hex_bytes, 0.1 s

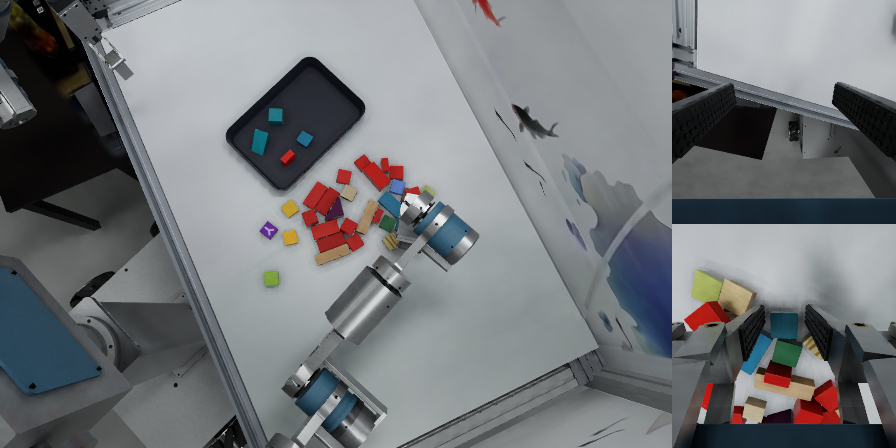R 154 1078 171, 10 99 8, -22 10 -97, 42. L -442 937 485, 1 100 -1, 67 -1 -74, 92. Camera 1096, 0 99 16, 100 0 0

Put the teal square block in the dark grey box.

8008057FD800800800922800800800800800800029
